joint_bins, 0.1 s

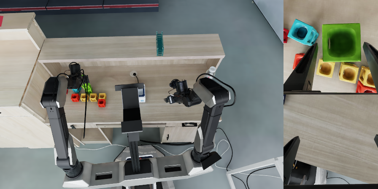R joints 14 95 -26 -30 -2 -1, 326 -256 140, 54 18 -82, 22 -97 -6, 106. L joints -5 115 -74 -6 9 -9, 511 316 164, 64 8 -76, 12 -99 0, 61. Camera -190 -30 1108, 50 -3 -87, -10 -99 -2

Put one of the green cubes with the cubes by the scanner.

128 128 128 128 128 128 255 128 130 126 128 128 128 150
